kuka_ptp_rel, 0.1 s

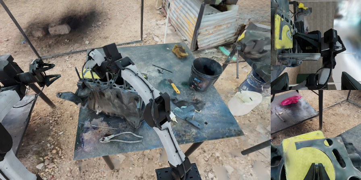R joints 29 134 143 -41 -26 -17, 514 58 275, 45 75 -48, 86 -50 2, 4. L joints 11 111 89 20 86 -89, 474 231 323, 26 -96 0, 1 0 100, 65. Camera -90 -86 799, 63 -9 -77, -14 -99 0

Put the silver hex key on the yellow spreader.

R: PTP_REL {A1 0.02, A2 -0.01, A3 -0.48, A4 0.28, A5 0.06, A6 -0.03}
R: GRIP(3.5)
L: GRIP(65.2)
